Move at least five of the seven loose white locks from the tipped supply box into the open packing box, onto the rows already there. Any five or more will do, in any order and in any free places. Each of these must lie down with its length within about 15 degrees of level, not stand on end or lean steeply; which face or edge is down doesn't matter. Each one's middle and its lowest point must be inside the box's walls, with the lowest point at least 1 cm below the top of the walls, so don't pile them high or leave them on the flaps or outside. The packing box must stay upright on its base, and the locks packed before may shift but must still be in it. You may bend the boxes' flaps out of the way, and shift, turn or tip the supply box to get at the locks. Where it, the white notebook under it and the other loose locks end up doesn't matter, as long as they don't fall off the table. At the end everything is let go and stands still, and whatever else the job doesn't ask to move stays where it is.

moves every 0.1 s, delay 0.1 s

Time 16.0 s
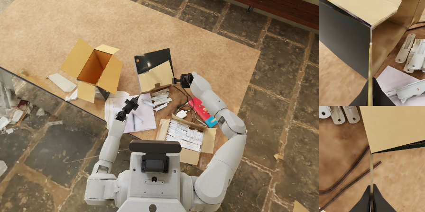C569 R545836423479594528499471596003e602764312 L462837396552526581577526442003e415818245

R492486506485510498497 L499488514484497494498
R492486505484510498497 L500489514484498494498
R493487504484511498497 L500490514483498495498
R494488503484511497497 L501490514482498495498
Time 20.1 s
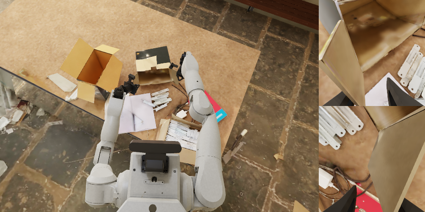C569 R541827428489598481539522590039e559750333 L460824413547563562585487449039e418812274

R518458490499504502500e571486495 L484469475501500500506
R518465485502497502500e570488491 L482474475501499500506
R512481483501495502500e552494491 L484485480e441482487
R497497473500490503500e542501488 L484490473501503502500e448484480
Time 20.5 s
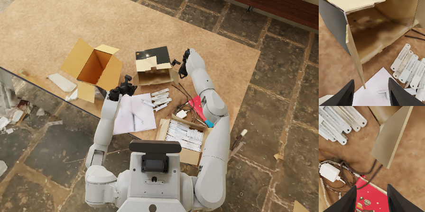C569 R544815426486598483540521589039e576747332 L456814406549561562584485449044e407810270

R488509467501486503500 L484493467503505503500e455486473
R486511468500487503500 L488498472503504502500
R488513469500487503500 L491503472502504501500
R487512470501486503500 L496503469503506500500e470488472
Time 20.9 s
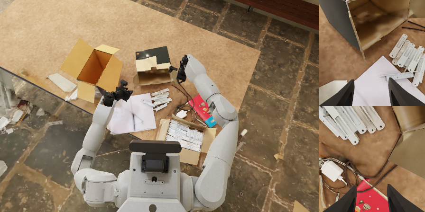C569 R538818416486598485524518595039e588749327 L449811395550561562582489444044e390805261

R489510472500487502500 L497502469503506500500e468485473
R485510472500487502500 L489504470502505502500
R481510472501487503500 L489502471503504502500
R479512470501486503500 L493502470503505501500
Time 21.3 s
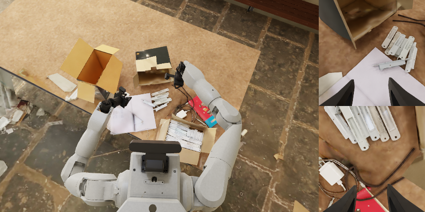C569 R531822408484598487507515599039e593752323 L447812384555559560578491438044e379800251

R481514471501486502500 L496504468502505501500e473480473
R480514471501486502500e506505495 L494504468502505501500e471477474
R479512472501487502500 L491503469503505502500
R479511472501487503500 L490503470503505502500
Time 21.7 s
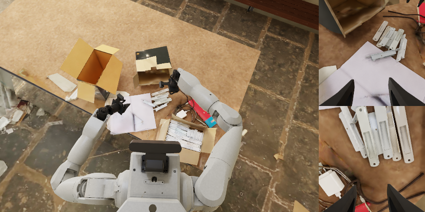C569 R521828398483598489488510599039e595756321 L445812372559556558573493432044e370793241

R479511473501486503500 L493503469502505501500
R481512472501486502500 L495504468502505501500
R480514472501487501500 L496505468502505501500
R479513472501487501500 L495505470502505501500
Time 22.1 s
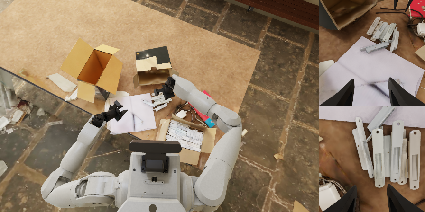C569 R511833390480597490471504596039e596758319 L442813360562554556568497427044e363786231

R481512475501488501500 L495504473502505500500
R484508479500490501500 L496504479501504500500
R489509484500493500500 L498503488
R494511489500495499500 L501501496
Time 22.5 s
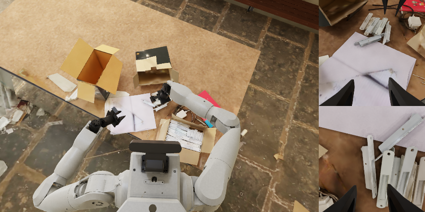C569 R504837383478597490459500591039e595762318 L439814351565553554564498423044e359780223

R496512490499496499500e495511496 L501497501
R497510491498497499500e495510496 L501497502
R497509491498497499500 L500497502
R499507493499497499500 L500497502
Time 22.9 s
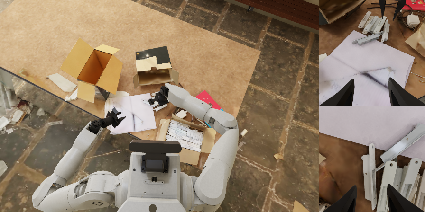C569 R500841380477597490456498590039e593765317 L440815350566554553564498423044e359780223

R500506495 L500498501
R501506495 L500498501
R500506494499497498500 L500498501
R501505494499497498500 L501498501
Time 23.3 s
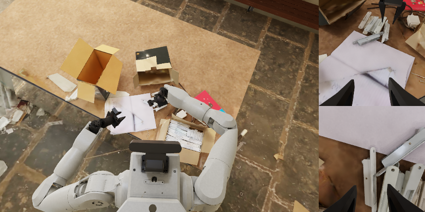C569 R499844379477597491454498589039e592766317 L440814350566554553564498423044e359780223

R502502496 L501498502
R503500497 L500498501
R504500498 L500498501
R504500498
R504500498
R504500498
R504500497
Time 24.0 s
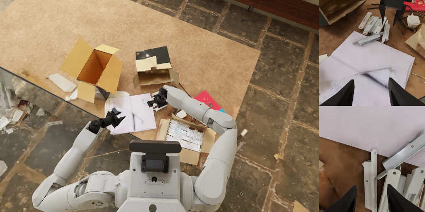C569 R499844379477597491453498588039e592766317 L440814351566553553564498423044e359780223

R502499498
hold
hold
hold
hold
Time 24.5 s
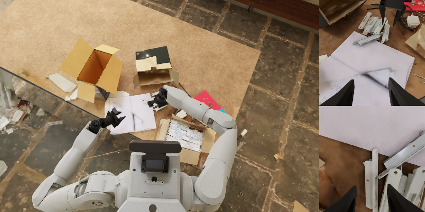C569 R499845378478597490453499588039e592766317 L440814351566553553564498423044e359780223

hold
hold
R489509496499500500486
R477517492500500500486
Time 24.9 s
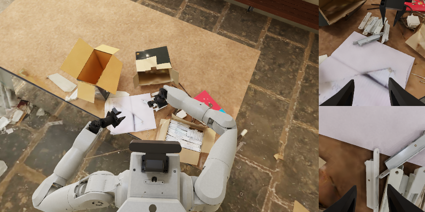C569 R499845378479597489453499588036e591767317 L440814351566553553564499423044e359780223

R469523488500499500493
R476529487
R485532490
R495528497
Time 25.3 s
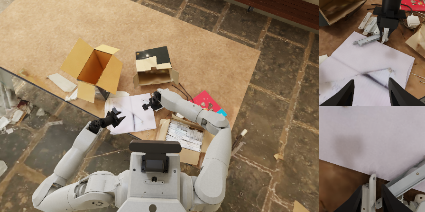C569 R489853375479597489451499587025e584771317 L440814351566553553564499423044e359780223

R500523498
R500511499499500500475
R499503500500500501475e498506496
R498500500500500501488e499505497
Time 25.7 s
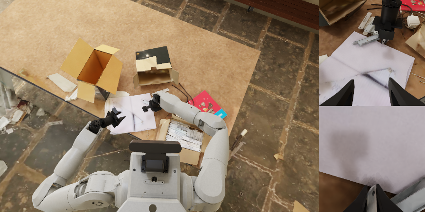C569 R489860375479597489452499588007e581775316 L440814351566553553564499423044e359780223

R500503497
R501503496
hold
R503488501
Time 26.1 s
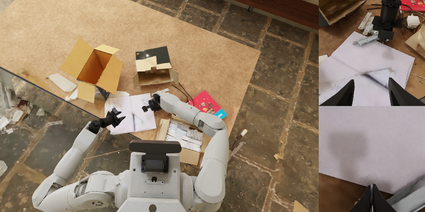C569 R489861375479597489452499588003e581775316 L440814351566553553564499423044e359780223

R506476503
R509462505
R512450512
R510443512
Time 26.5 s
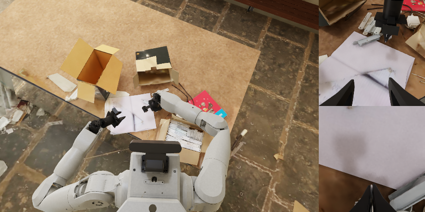C569 R490853373479597487450501587003e584773316 L440814351566553553564499423044e359780223

R505442508
R502465503
R501487502e503499499
R502498501e501504497
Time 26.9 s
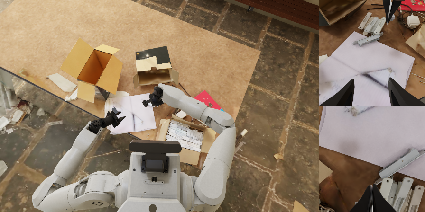C569 R491834376478597489451499587003e589765319 L440814351566553553564499423044e359780223

R503505497
R503504497
R502501500
R502500501
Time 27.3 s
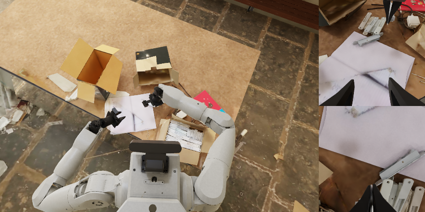C569 R491835375478597488450499587003e589766318 L440814351566553553564499423044e359780223

R502500501
R502500501
R502500501
R502499501
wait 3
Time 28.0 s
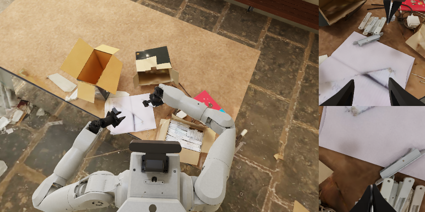C569 R491835375478597489451499587003e589766318 L440814351566553553564499423044e359780223

hold
R499499485501496501497
R499498470501492502497
R499497461501489502497
R501502472501493501497
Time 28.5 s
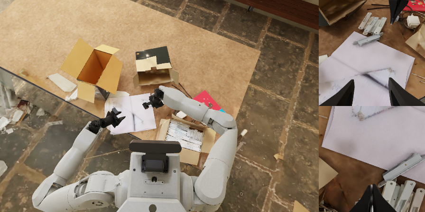C569 R491833370477597489446497584003e592766317 L440814351566553553564499423044e359780223

R500501473501493501497
R499498468502491502497
R499498462502489502497
R500499473501492502497
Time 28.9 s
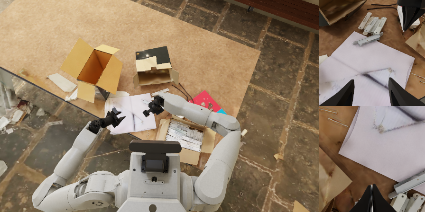C569 R490833358477597488437495578003e597766314 L440814351566553553564499423044e359780223

R502500474501492502497e510507490
R503500468501491502497e513507487
R505500461501489502497
R503501472500492501497
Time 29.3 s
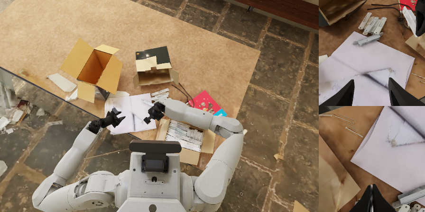C569 R491832347476596488429491570003e602768310 L440814351566553553564499423044e359780223

R506500475501493502497
R509499471502491503497
R514500463502489502497
R510502474500493501497
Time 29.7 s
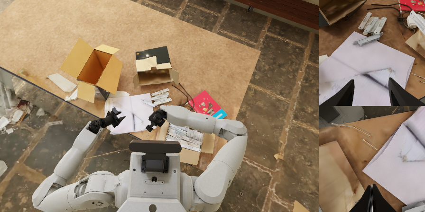C569 R493832335475596487421487560003e607767306 L440814351566553553564499423044e359780223

R510502476500493501497
R513500472502491502497
R517500464502489503497e523504477
R513500476500493502497e516506481
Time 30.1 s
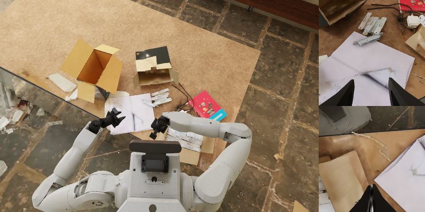C569 R497832324474596486415485551003e613767301 L440814351566553553564499423044e359780223

R518504480500493501497
R525503478501490502497
R530501478502490502497
R534508485502491501497
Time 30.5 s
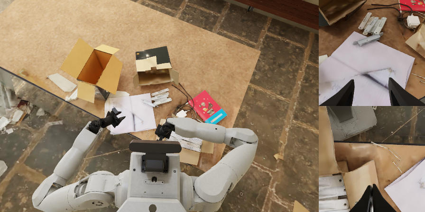C569 R504833315474595484410482540003e621767293 L440814351566553553564499423044e359780223

R530513491501492502497e523498473
R526513494501493502497e518501474
R516510493500497501497
R507512496
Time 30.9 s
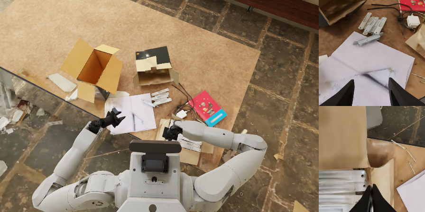C569 R515837313473595484407479530003e629765285 L440814351566553553564499423044e359780223

R500513501
R498514501
R499512502
R498510499
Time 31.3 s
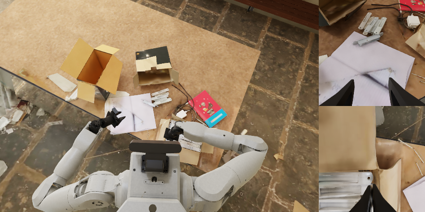C569 R517841313473595485407479530003e629765283 L440814351566553553564499423044e359780223

R498509499e496510497
R498509500e496510496
R498510498
R498509498
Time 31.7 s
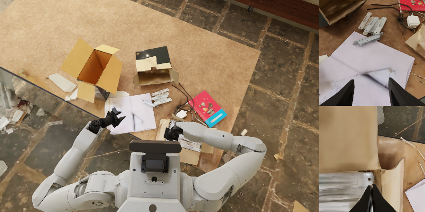C569 R517844314473595485407478530003e629768282 L440814351566553553564499423044e359780223

R498505499
R498502498
R498502498
R498502498
R498502498
R498502498
R498502498
R498502498
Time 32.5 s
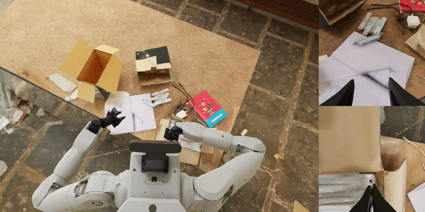C569 R517845314473595485407479530003e628768282 L440814351566553553564499423044e359780223

R499501498
R499501498
R499501498
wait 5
R500500499499500500514
R500500499499500500512
R500499499500500500509
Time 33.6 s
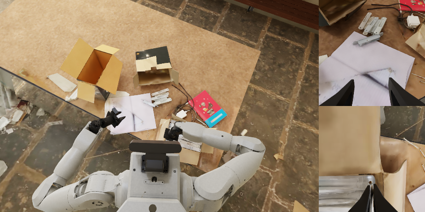C569 R516846313473595484407478529009e628769282 L440814351566553553564499423044e359780223

R501498503
R501498503
R501498503
R503485503
R504473503
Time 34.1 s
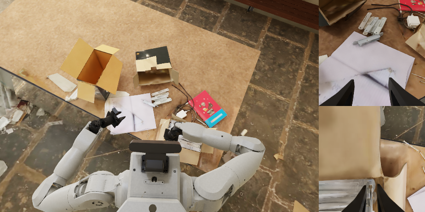C569 R516846313473595483407478529014e628769282 L440814351566553553564499423044e359780223

R499463508500503499500
R497459516501506498500
R489473528501509498500
R484489533500511499500
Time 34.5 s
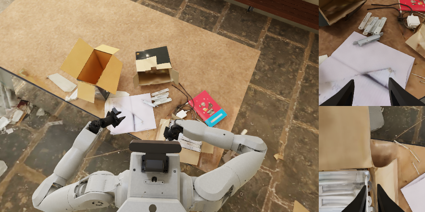C569 R515835314473595482408480534014e628767284 L440814351566553553564499423044e359780223

R480498537499511499500e478513517
R487499527500508499500e484511511
R487499525499508499507
R487500527498510498507
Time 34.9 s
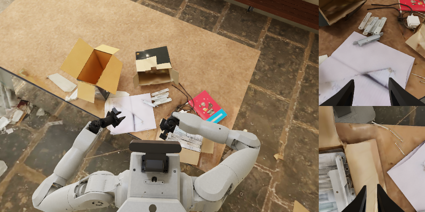C569 R509833326472595485413481545015e621770290 L440814351566553553564499423044e359780223

R484499536499512498500
R487496528500508499500
R489496527499508499500
R491497534499510498500
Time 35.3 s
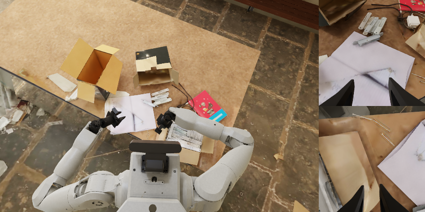C569 R503835335471594485419484556020e615772295 L440814351566553553564499423044e359780223

R491497543499512498500
R491495530500508499500
R493495529500508499506e484505509
R495496534499510498506e483506509
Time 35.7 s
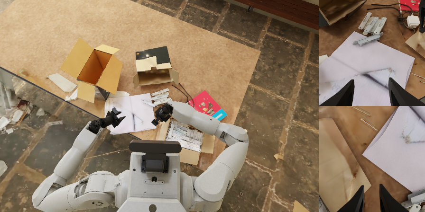C569 R500835348471595486426487566021e608774300 L440814351566553553564499423044e359780223

R494497542498512498500
R495499527499508499500
R495497527499508499500
R496496534498510498500
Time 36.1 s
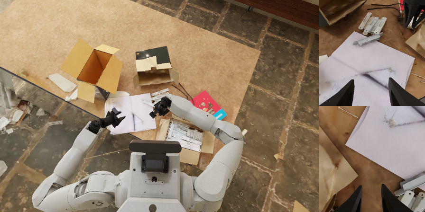C569 R499836359471595487435490575025e602776304 L440814351566553553564499423044e359780223

R496496543499512498500
R495492532500509499500
R495493530499508499506
R495495535498510499506
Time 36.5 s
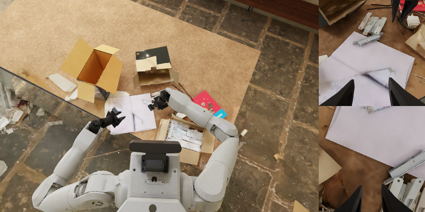C569 R497836371471595489444493583026e595776308 L440814351566553553564499423044e359780223

R494496542499512498500
R495493530500509499500
R495492530499508499500e480499510
R495495532498509499500
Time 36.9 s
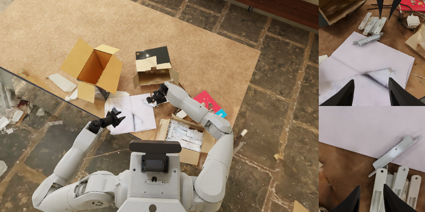C569 R496836383472595490455496589030e587775313 L440814351566553553564499423044e359780223

R495497534499510499500
R495497526499508499500
R498494519500505499500
R498497515500504499505
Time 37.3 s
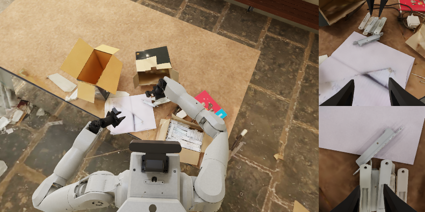C569 R494837392472595490464499593030e579775316 L440814351566553553564499423044e359780223

R498501512500504500505
R497504510500503500500
R498502507500502500500
R498501507500502499500
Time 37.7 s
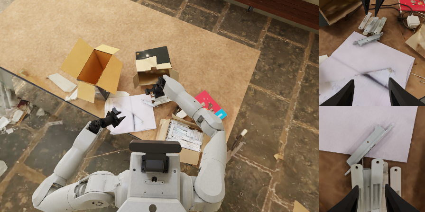C569 R493839396472595491468499595034e576775317 L440814351566553553564499423044e359780223

R499502507
R499501507500502500500
R499501507500502500500
R500499506
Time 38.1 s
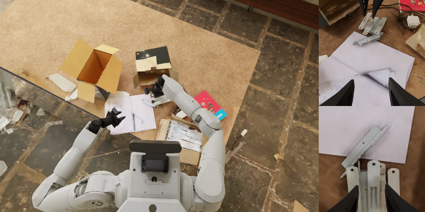C569 R492841398472596491470500595034e573775318 L440814351566553553564499423044e359780223

R501497504
R501496503
R501495503
R501495503
R501495503
R502495503
R502495503
R502497503
R502497503
R502497502
R501497502
R501497502
R501497502
R501497502
R501497502
R501497502
R501498501
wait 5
R499515500
R497530499500499500500
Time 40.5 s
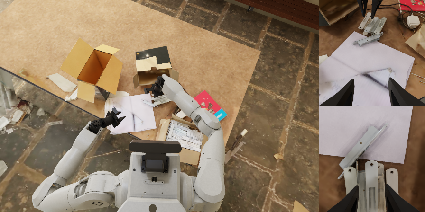C569 R492842399472595491471500596034e571776318 L440814351566553553564499423044e359780223

R494536497
R489538491
R489530491
R491522494
